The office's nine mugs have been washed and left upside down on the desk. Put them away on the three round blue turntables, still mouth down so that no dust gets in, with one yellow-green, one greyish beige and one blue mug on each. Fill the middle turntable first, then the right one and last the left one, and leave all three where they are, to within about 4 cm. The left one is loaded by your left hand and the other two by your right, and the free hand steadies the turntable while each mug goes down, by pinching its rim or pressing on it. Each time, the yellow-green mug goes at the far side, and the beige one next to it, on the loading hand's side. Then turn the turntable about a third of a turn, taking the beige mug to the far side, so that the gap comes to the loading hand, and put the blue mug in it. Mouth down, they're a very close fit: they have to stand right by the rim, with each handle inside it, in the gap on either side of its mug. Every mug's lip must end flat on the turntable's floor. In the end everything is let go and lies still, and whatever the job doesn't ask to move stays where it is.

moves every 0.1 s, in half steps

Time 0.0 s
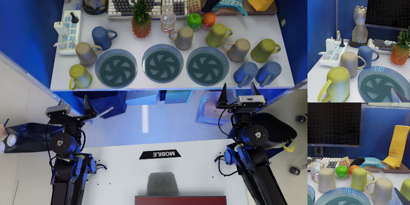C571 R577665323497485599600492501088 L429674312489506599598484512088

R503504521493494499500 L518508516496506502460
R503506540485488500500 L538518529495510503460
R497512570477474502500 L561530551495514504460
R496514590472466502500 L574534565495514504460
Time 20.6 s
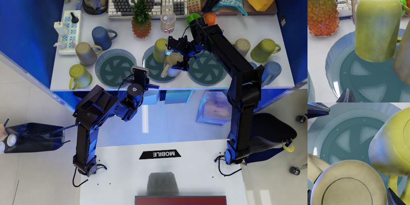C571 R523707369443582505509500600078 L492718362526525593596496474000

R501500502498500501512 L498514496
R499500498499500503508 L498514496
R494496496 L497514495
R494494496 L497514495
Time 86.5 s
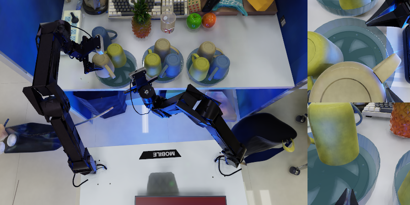C571 R477717359454521586588501547000 L445696362561579509515499401077

R502518495497498493500
R502518495495498494500
R502518495495498494500 L499516498
R502518495497498493500 L499528498499500503490
R503518496497498493500 L499532503
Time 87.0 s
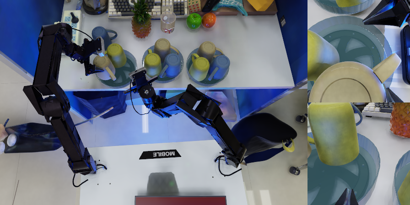C571 R477717359454521586588501547000 L446699361561579507515497401077

R502518495495498494500 L496530506503500505490
R502518495495498494500 L494532505
R502518495497498493500 L494534505
R502518495497498493500 L494532505
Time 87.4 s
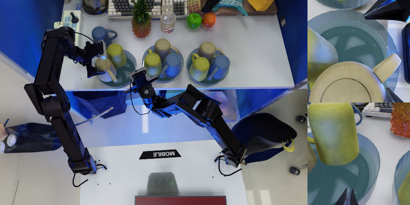C571 R477717359454521586588501547000 L446705361561579507515498401077

R502518495495498494500 L492526506
R503518496495498494500 L493516503
R503518496497498493500 L493508503
R502518495497498493500 L493504503
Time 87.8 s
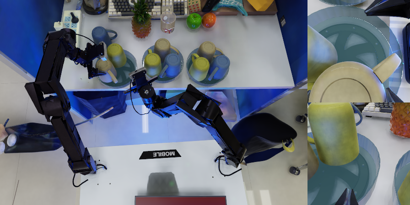C571 R477717359454521586588501547000 L446707361561579507515498401077

R502518495495498494500 L493504503
R502518495495498494500 L493504503
R502518495497498493500 L493504503
R502518495497498493500 L493504503
R502518495495498494500 L494502501
R502518495495498494500 L496502500
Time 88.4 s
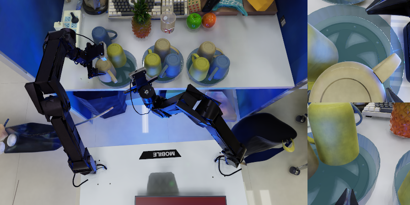C571 R477717359454521586588501547000 L446707362560580508515498401077

R502518495497498493500
R502518495497498493500
R502518495495498494500 L497502499499500503514
R503518496495498494500 L497502499499500503512
R502518495497498493500 L500500500500500500509
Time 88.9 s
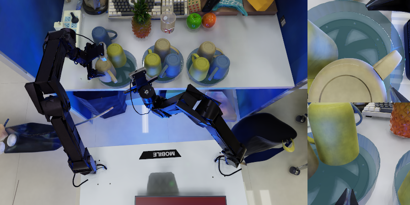C571 R477717359454521586588501547000 L445708362558581508515498401087

R502518495497498493500 L504498500
R503518496495498494500 L504498500
R503518496495498494500 L504498500
R502518495497498493500 L496480497
R502518495497498493500 L488464497
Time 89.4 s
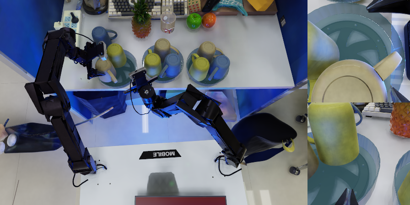C571 R477717359454521586588501547000 L445706362559580508515499401087

R502518495495498494500 L477442498499492498500
R502518495495498494500 L470430497499482498500
R502518495497498493500 L475440512499464498500
R503518496497498493500 L484454532499448498500
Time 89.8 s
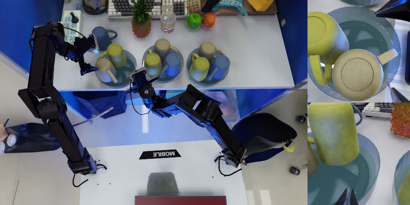C571 R477717359454521586588501547000 L439696364557580517531499405087

R498518492495500494500 L489478556500440500500
R496518486495502494500 L489490571500438500500
R486518469495508494500 L488496587501438502500
R474518455496514495500 L486498597503436501500
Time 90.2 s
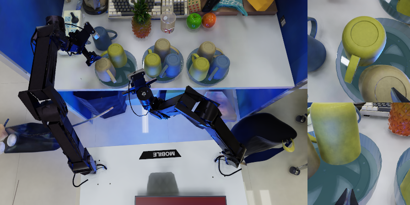C571 R476717357458521588590501543000 L437694376547580537564498423087

R462518447496516495500 L484504602503436501500
R457518451496518495500 L480508604501436502500
R455518461496522495500 L479504598501434502500
R455518466496522495500 L480504589503434501500
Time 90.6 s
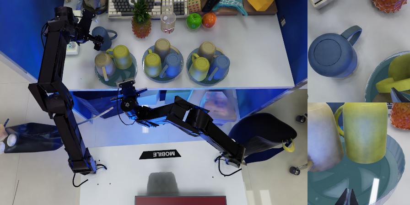C571 R466717348470521593595502531000 L435696394529581552588499453087

R452516474495522494500 L484502569503438501500
R449516480495520494500 L482502552504440503500
R446516488496520495500 L488498530504462503500
R446514494496520497500 L491494518505482502500
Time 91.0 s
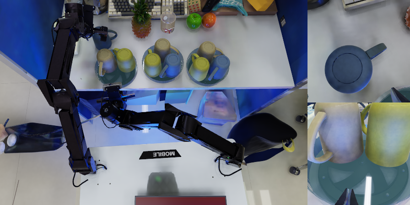C571 R454717345484522596599501516000 L434698402513581557598499479087

R447514505496520497500 L491492509505492502500
R448514511496520495500 L491492509504494503500
R462514513496516495500 L492492506504496503500
R476514511496512495500 L492492506
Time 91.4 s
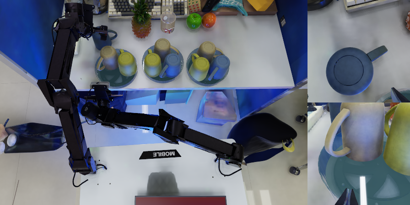C571 R445717347496522597600501504000 L434698402512581558598499481087

R488514508496506497500 L494494505
R494514505 L497494504
R495512504 L498496501
R497514504 L500496500
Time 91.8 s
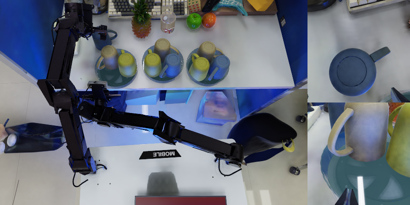C571 R443717348499522598600500501000 L433698403511580559598500482087

R498512501
R498512501 L500496500
R499514503 L500496500
R499512503 L500496500
R499512503
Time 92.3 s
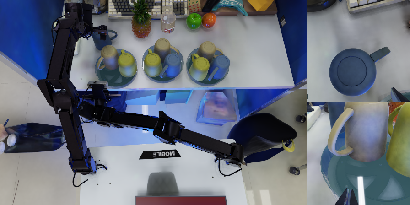C571 R443717348499522598600500501000 L433697403511580559598500482087

R498514501
R498514501
R499512503
R499478503 L502516508
R498444501 L503530516
R499440503 L506548522
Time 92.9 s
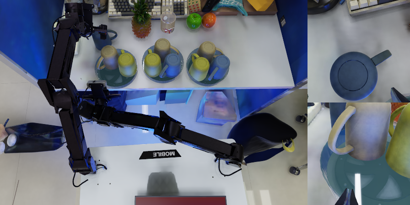C571 R444717348498525597600495503000 L433699405511579560598500482087

R497434504502502508500 L507560521
R495444504503504512500 L507540514
R497460504504504509500 L505520506
R499476503503502507500 L503510501
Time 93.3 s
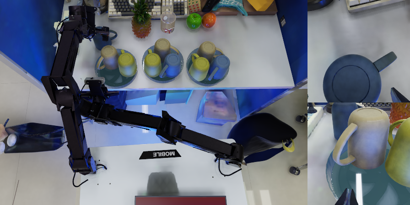C571 R443711348498526597600497503000 L433704407511580559598500482087

R501482502503502505500 L503510501
R499478503503502507500 L503510501
R497472504504502509500 L503510501
R499474503504502509500 L502510499
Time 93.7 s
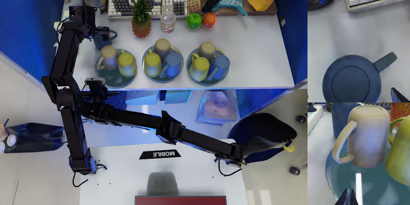C571 R443711348498525597600497503000 L434705407511580559598500482087

R501478502503502505500 L502506499
R501484502
R503494501
hold
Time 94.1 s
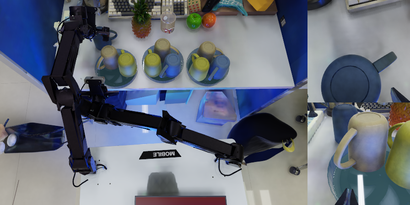C571 R443709348498525597600499503000 L434705407511580559598500482087

hold
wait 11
L498482492
L497466484
L493452477
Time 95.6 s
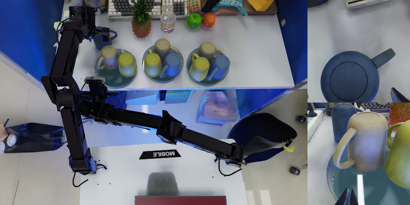C571 R443709348498525597600499502000 L434703405511581558598500482087

L493438477
L493458486
L494480492
L496490495
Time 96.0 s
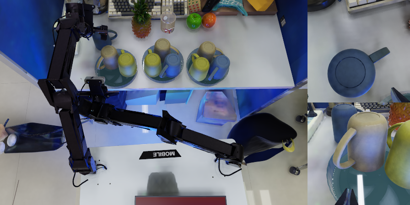C571 R443709348498525597600499502000 L433698403511580559598500482087

L496490497
L496490497
L496490497
L496490497
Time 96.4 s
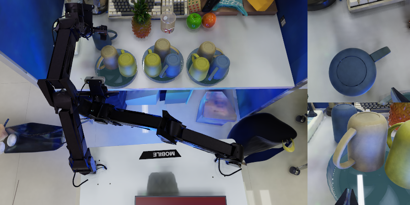C571 R443709348498525597600499502000 L433698403511580559598500482087

L497492499
hold
hold
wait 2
R518498487502494499500 L503516507499500498500
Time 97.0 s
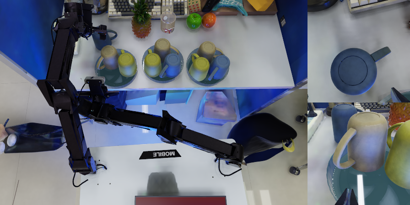C571 R444710348498525597600498503000 L433697403511580559598500482087

R535496475502488499500 L505530515498500496500
R560484472503476505500 L507546523
R578482473501466506500 L509556524
R589486501503460505500 L510554526
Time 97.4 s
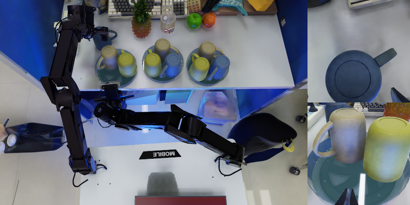C571 R460709343484525596599498517000 L433705406511581558598499483087

R591492524503458505500 L511550528
R581504555504458503500 L511538524
R564510567503458501500 L508528518
R532516560502462499500 L506514513
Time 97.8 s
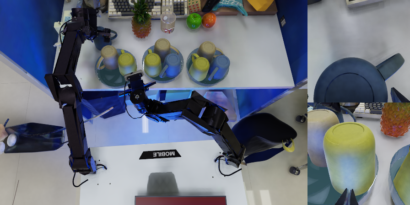C571 R478710354464525590593499537000 L434711409511581558598499482087

R510516546502470499500 L505508506
R493512519502480499500 L505504502501500497478
R492512502502488499500 L505502502501500497478
R489514492499492498500 L503502501499500498488
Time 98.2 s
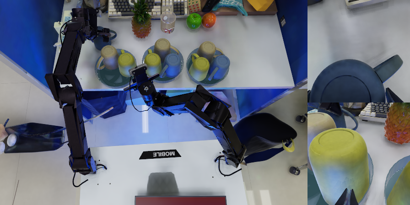C571 R479710359456523587589500545000 L434711409511581558598499482077

R490514493499494498500 L503502501499500498490
R493514494 L503502501499500498490
R493514494 L504502503502500499490
R494510496 L504502503
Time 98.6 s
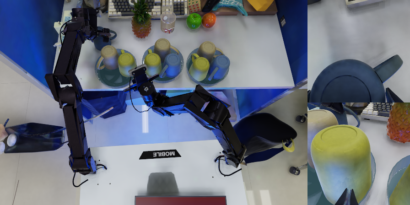C571 R478711359455524586588499547000 L434711409511581558598499482077

R496506497 L504502503
R497502499
hold
hold
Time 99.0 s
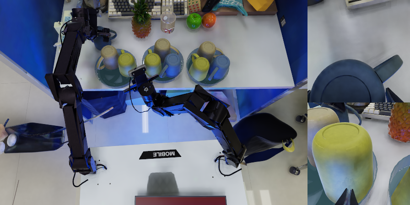C571 R478712358454524585588499548000 L434711409511580559598499482077

hold
hold
R498512501 L502478499499504498490
R498526501 L501454497
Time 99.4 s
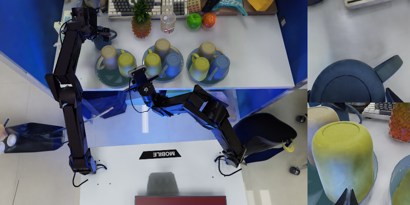C571 R478713358454524585588499548000 L434709409512580558598498482077

R497536499 L492418488500514500490
R497532499 L482402475500524500490
R498528501 L475406446498536501490
R501532502 L462420423496540502490
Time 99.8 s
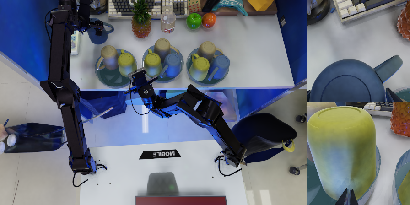C571 R477717359454521586588501547000 L432691404522580556594497466077

R497532488496504497500 L468430403496548502490
R492532473494506492500 L479428393503554501490
R481534460491510491500 L496444387504558500490
R474534455491514491500 L513460386504560498490
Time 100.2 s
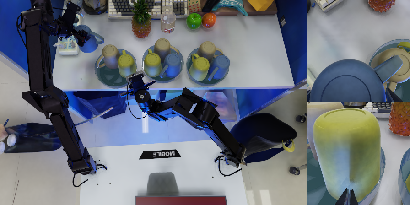C571 R474717355459519589591501541000 L427680384538580546579497439077

R471534456491516491500 L536474393502562499490
R470532459491516491500 L551480397504560498490
R480532472493514490500 L572492413503560496490
R489532481493510490500 L586498429503558496490
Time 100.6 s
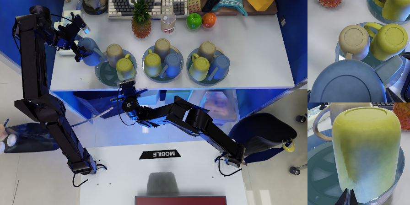C571 R467717349467520592594502533000 L437677367552580530552498415077

R500532491493506490500 L577510453502550495490
R508532494493502490500 L559516470500540496490
R509532496495502489500 L531508486500524496490
R510532498495500489500 L510506493498510496490
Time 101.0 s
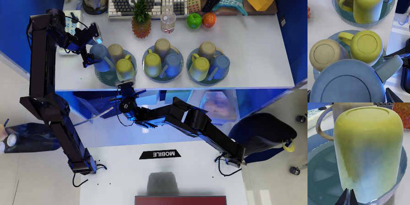C571 R466717348469520593595503531000 L447680362557580518532498405077

R512532497495500489500 L504498494
R512532497495500489500 L503496496
R510530498494500487500 L503496496
R509530496495500489500 L503494496
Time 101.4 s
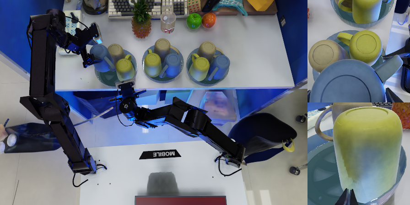C571 R466717348469520593595503531000 L447680362558580518532498405077

R509528496495500489500 L503496496
R510528498495500489500
R510530498495500489500
R509528496495500489500
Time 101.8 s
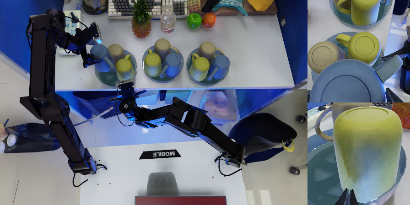C571 R466717348469520593595503531000 L447679361559579517531497405077

R509528496495500489500
R509528496495500489500 L496518502
R507528497495500489500 L493536503499502503490
R507528497495500489500 L492552506
R509528496495498489500 L491560509503502505490
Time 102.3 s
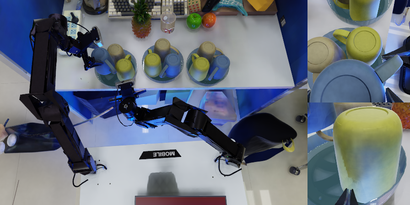C571 R466717348469520593595503531000 L447687361559579515530495405077

R510530498495500489500 L492560506503500507490
R510528498495500489500 L494552505505500506490
R507528497495500489500 L494540505504500505490
R507528497495500489500 L494532505504500505490
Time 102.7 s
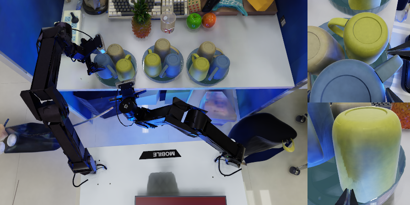C571 R466717348470520593595503530000 L446697362559580515530496405077

R508528498495500489500 L495528504
R509528496495498489500 L495526503
R510528498495498489500 L492524502
R507528497495498489500 L491524500
